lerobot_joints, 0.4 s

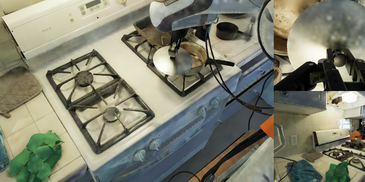R joints 7 2 -28 -133 1 136 -56, 483 -183 150, 1 -1 -100, -57 82 -1, 22. Camera 58 296 784, 47 -34 -81, -59 -81 -1
{"j1.pos": 6.9, "j2.pos": 1.7, "j3.pos": -27.7, "j4.pos": -132.7, "j5.pos": 0.9, "j6.pos": 136.0, "j7.pos": -55.6, "grip.pos": 24}

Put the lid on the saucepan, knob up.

{"j1.pos": 3.0, "j2.pos": 7.7, "j3.pos": -29.6, "j4.pos": -126.1, "j5.pos": 4.9, "j6.pos": 133.9, "j7.pos": -64.2, "grip.pos": 0}
